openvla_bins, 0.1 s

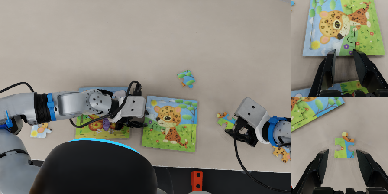R 234 71 655, -47 -7 88, 60 -76 26, 49. L -3 61 672, 74 29 60, -12 94 -32, 29. Camera 672, 0 -31 -95

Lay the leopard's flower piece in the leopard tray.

128 128 128 128 128 128 154 128 128 128 128 128 127 94
